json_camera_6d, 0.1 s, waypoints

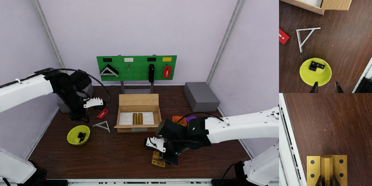R 95 286 578, -37 67 64, 25 -59 77, 15. L -243 122 602, 16 71 68, 33 61 -72, 24. Camera 664, 0 -77 -63
{"right": {"position": [0.095, 0.286, 0.578], "rotation": [-0.892, -0.449, -0.051, 0.254, -0.592, 0.765], "gripper": 0.015}, "left": {"position": [-0.243, 0.122, 0.602], "rotation": [0.930, -0.342, 0.133, 0.329, 0.614, -0.718], "gripper": 0.024}}

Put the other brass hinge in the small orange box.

{"right": {"position": [0.130, 0.267, 0.584], "rotation": [-0.844, -0.526, 0.105, 0.432, -0.551, 0.714], "gripper": 0.000}, "left": {"position": [-0.243, 0.121, 0.603], "rotation": [0.929, -0.344, 0.136, 0.333, 0.619, -0.711], "gripper": 0.024}}
